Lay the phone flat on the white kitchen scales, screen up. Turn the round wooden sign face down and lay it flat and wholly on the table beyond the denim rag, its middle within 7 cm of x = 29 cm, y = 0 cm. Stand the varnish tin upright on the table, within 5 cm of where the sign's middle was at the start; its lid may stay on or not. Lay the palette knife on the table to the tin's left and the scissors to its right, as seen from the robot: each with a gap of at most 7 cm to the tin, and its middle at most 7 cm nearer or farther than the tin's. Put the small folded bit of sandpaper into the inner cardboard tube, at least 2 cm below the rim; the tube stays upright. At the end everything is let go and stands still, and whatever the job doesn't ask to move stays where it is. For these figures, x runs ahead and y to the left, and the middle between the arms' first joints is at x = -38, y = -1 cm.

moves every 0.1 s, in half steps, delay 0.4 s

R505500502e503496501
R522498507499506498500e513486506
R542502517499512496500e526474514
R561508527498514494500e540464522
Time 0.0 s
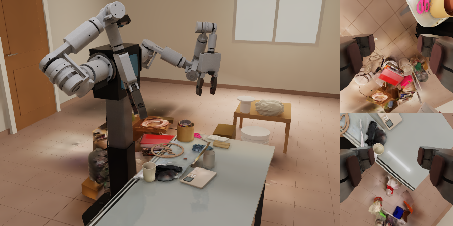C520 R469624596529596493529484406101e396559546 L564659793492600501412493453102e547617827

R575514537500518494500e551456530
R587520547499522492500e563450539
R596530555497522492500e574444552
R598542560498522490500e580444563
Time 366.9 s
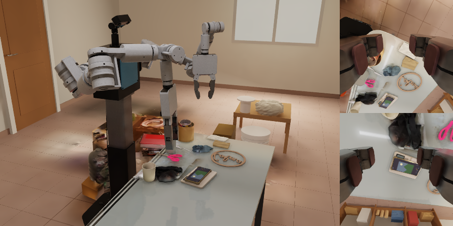C520 R505668612508600498527500596101e435555562 L559657765501600500600499498068e549608816

Re494492500
Re494492502
hold
hold
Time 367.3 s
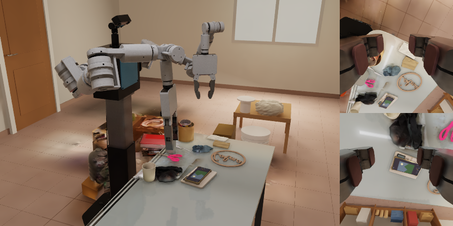C520 R505668611508600498526500597101e434555561 L559657765501600500600499498067e549608816

hold
hold
hold
hold
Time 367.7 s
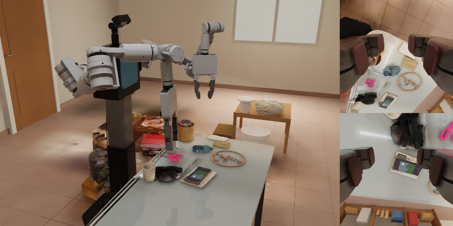C520 R505668610508600498526500597101e434554561 L559657765501600500600499498064e549608816

hold
hold
hold
hold
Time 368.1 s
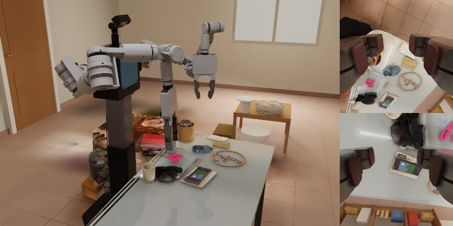C520 R505668610508600498526500597101e434554561 L559657765501600500600499498065e549608816

hold
hold
hold
hold
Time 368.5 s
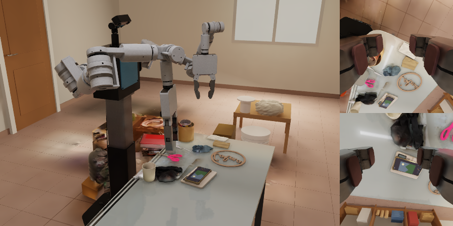C520 R505668610508600497526500597101e434554561 L559657765501600500600499498068e549608816

hold
hold
hold
hold
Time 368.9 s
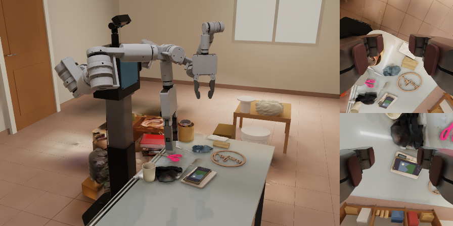C520 R505668610508600497526500597101e434554561 L559657765501600500600499498067e549608816

hold
hold
hold
hold
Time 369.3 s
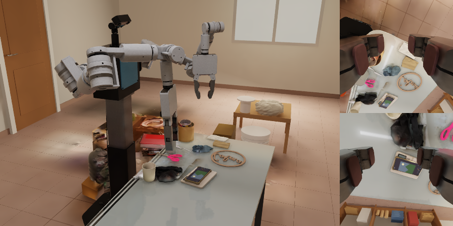C520 R505668610508600497526500597101e434554561 L559657765501600500600499498064e549608816

hold
hold
hold
hold
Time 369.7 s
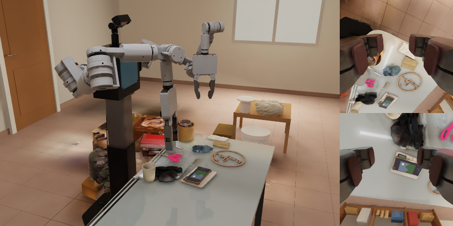C520 R505668610508600497526500597101e434554561 L559657765501600500600499498066e549608816

hold
hold
hold
hold
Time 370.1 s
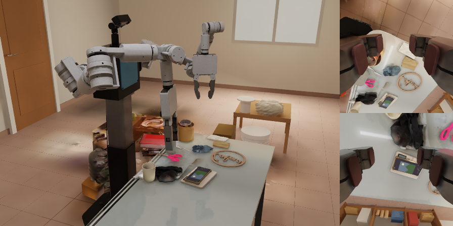C520 R505668610508600497526500597101e434554561 L559657765501600500600499498068e549608816

hold
hold
hold
hold
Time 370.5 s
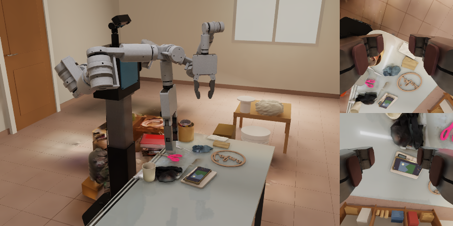C520 R505668610508600497526500597101e434554561 L559657765501600500600499498067e549608816

hold
hold
hold
hold
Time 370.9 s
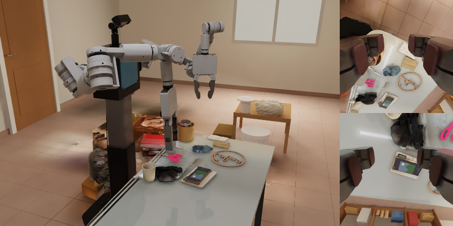C520 R505668610508600497526500597101e434554561 L559657765501600500600499498064e549608816

hold
hold
hold
hold
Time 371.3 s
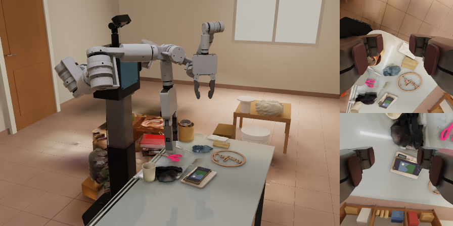C520 R505668610508600497526500597101e434554561 L559657765501600500600499498066e549608816

hold
hold
hold
hold
